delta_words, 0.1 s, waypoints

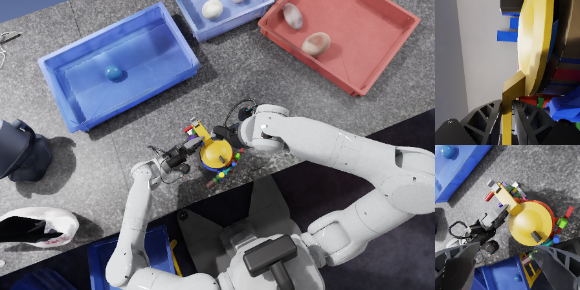R 22 863 231, -41 90 14, 89 43 -14, 64. L -57 1039 289, 81 0 58, 3 100 -5, 10. Camera 1257, 0 97 24, 100 0 0

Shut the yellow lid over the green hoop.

R up 1 away 1 tipaway 0 close 1 L down 5 tipaway 3 tipleft 2 close 10
